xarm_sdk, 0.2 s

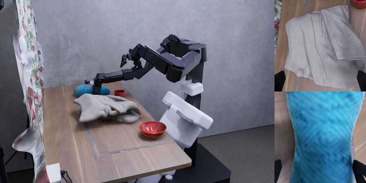R 631 -332 72, 12 -62 -77, -27 -77 58, 99. L 476 75 346, 46 -38 -81, -89 -14 -44, 99. Camera 995 1684 793, -32 -88 -34, -94 35 0
right.set_servo_cartesian([631.1, -332.4, 72.1, 143.0, -15.0, -8.0])
right.set_gripper_position(845)
left.set_servo_cartesian([475.9, 75.4, 346.4, -151.6, -23.5, -93.2])
left.set_gripper_position(838)

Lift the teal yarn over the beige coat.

right.set_servo_cartesian([627.9, -359.8, 52.2, 143.4, -13.5, -9.6])
left.set_servo_cartesian([475.7, 75.3, 346.4, -151.6, -23.5, -93.3])
left.set_gripper_position(846)
